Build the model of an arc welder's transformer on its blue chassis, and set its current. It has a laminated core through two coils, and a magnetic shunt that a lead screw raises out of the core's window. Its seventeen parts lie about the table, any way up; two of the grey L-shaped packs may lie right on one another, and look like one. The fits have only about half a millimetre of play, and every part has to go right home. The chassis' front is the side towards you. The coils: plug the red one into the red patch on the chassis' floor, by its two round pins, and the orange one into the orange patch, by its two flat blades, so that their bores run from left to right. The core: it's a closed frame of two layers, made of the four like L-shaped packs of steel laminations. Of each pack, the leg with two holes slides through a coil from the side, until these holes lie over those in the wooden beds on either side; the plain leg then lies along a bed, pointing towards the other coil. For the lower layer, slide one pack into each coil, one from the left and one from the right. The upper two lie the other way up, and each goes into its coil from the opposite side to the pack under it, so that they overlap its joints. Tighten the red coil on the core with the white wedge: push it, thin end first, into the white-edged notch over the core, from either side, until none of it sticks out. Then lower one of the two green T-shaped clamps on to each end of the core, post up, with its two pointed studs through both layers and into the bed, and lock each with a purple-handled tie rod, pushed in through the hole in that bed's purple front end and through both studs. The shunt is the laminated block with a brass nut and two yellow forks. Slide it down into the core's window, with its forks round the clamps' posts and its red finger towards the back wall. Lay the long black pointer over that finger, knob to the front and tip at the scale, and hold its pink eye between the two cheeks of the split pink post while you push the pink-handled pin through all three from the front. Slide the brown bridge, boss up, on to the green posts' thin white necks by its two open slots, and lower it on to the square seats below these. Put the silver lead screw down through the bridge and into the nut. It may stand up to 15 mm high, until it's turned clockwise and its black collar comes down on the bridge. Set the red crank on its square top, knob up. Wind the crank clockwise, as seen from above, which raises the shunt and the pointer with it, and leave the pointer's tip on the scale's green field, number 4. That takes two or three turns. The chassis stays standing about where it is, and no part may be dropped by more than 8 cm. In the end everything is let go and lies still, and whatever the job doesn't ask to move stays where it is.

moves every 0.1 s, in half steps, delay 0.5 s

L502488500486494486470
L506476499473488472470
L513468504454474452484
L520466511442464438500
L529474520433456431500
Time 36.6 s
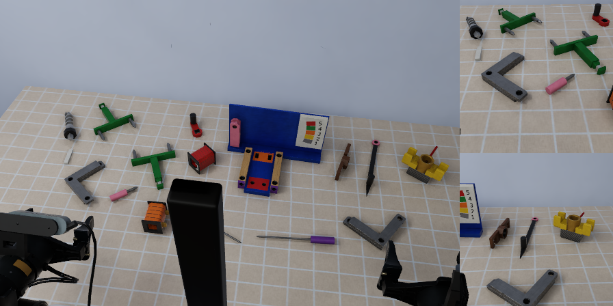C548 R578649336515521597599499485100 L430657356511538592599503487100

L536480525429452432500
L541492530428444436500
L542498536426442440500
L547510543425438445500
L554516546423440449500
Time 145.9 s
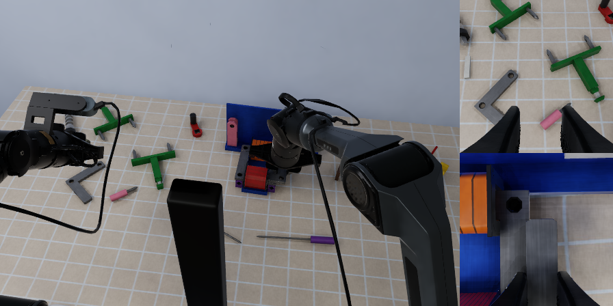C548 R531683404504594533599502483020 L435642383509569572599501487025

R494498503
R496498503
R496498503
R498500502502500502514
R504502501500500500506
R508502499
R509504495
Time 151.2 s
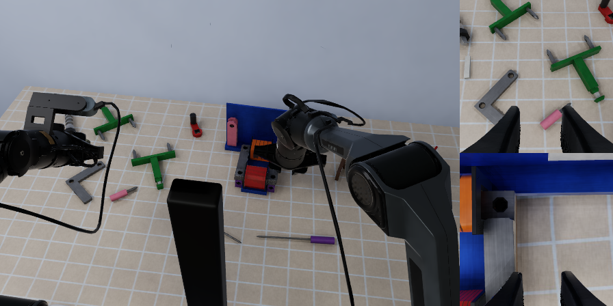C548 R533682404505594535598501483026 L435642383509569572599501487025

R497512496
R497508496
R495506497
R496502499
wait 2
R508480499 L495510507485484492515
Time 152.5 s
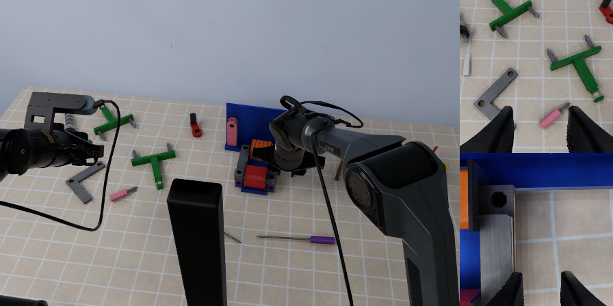C548 R533683403506594533598500482025 L435643384508571570600498491036

R634386437520502501500 L456610519479434505500
R634402421524502498500 L468590519491462505500
R630412413530502497500 L477570524500482502500
R624428400533504493500 L489538518504494501500
R621440389535504489500 L493518509
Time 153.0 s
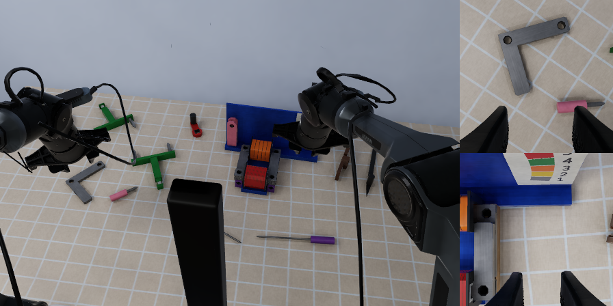C548 R543661400503592539598504483025 L428662388486593535586494551039

R606464387534506485500 L497504505
R594480389534508483500 L496500503
R570500413528508484500
R551510436522506487500
R531506465515504490500
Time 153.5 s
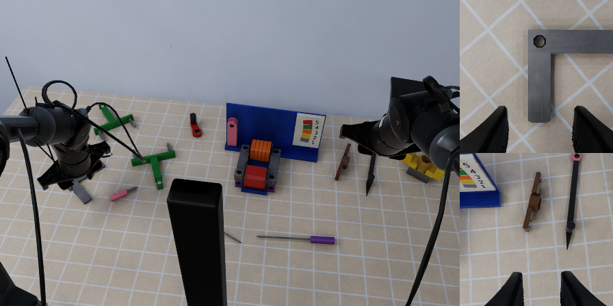C548 R569643382505584554598506482025 L423679391477594524573500568039

R518498485511502494500
R512492496508502497500
R510492498506502497500
R510494498
R510494498
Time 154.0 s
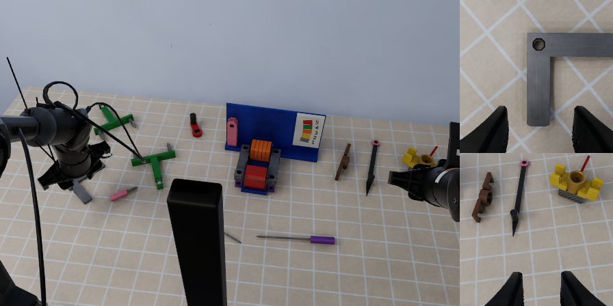C548 R583641363514574566598501478025 L422679392476594525573500569039

R510496498
R506496499
hold
hold
hold
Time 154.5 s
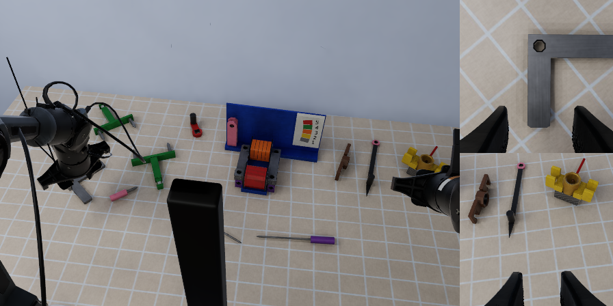C548 R584642361515571569598500478025 L422679392476594525573500569039

hold
L497516505
L491534509
L490546512
L488548514
L490540514
L492532511
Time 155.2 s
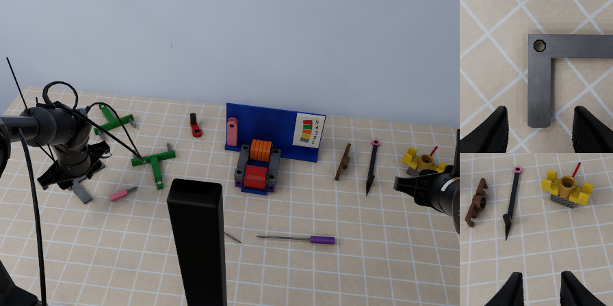C548 R585641361516570569597500477025 L422679392476594525573500569039

L493528509
L495526509
L497516507
L499508504
hold
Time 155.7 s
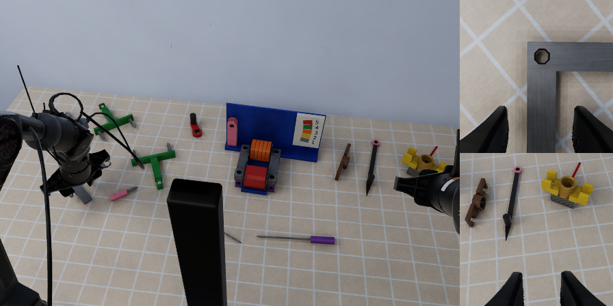C548 R585641361516570569597500477025 L420688394476594524573501569039

hold
hold
L500500500500500500469
L500500500500500500469
L500500498500500500483
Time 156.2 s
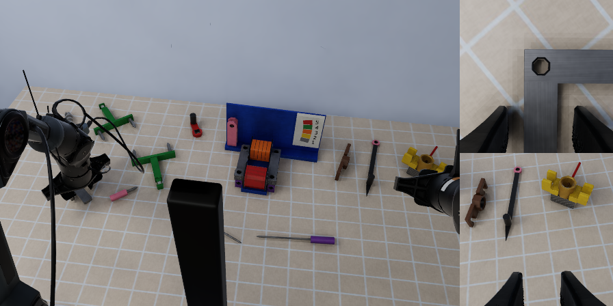C548 R585641361516570569597500477025 L419692395476594525573500569039

L500500500500500500489
L500500500500500500489
L500500500500500500489
hold
hold
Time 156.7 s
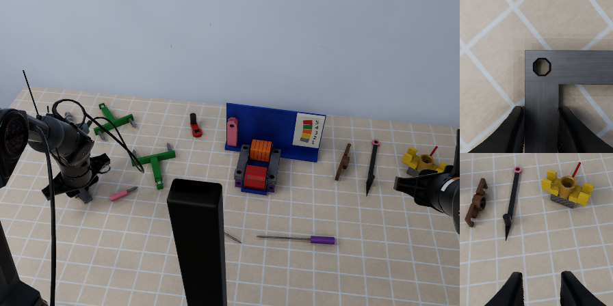C548 R585641361516570569597500477025 L419692395476594525573500569020

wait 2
L500472498
L500446498
L516410487500512502490
L532382483502522502490
L580382508504542501490
L623396536504560499490
L654418555504568497490
L667432562504570497490
L672454557502566498490
